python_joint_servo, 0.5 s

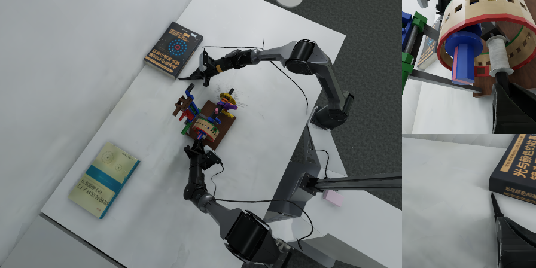R joints 1 140 -94 -76 -28 65, 606 -181 23, 72 47 -52, 49 -87 -10, 0. L joints -5 121 -58 77 -51 15, 418 86 52, 41 -79 -46, -71 5 -71, 15. Camera 321 237 876, 13 -22 -97, -87 -49 0
right.servo_j([0.022, 2.438, -1.641, -1.322, -0.491, 1.135])
right.gripper.move(0.000)
left.servo_j([-0.081, 2.118, -1.016, 1.352, -0.891, 0.258])
left.gripper.move(0.015)

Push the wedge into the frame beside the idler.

right.servo_j([-0.023, 2.491, -1.731, -1.464, -0.611, 1.363])
left.gripper.move(0.000)
